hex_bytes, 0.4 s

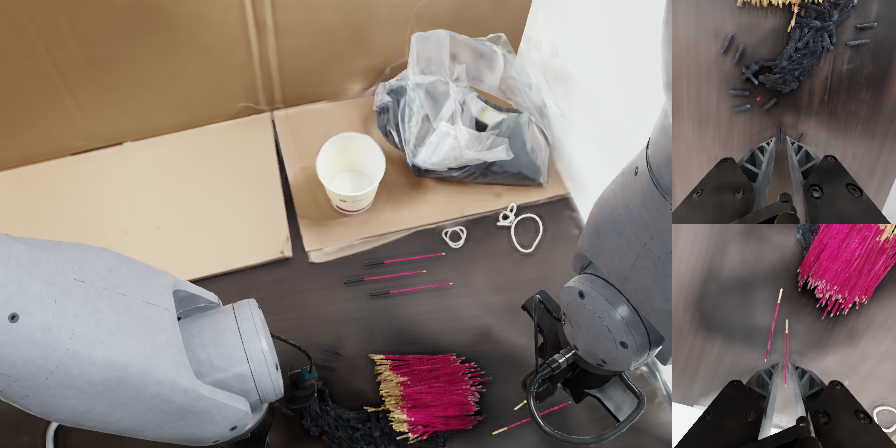R 232 817 194, 0 100 0, -56 0 83, 9. L -93 817 139, 1 100 0, 32 0 -95, 13. Camera 845, 0 91 41, 100 0 0

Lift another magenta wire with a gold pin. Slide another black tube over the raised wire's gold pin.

7F081187F7F87FB801E7080080E881800800800DC5
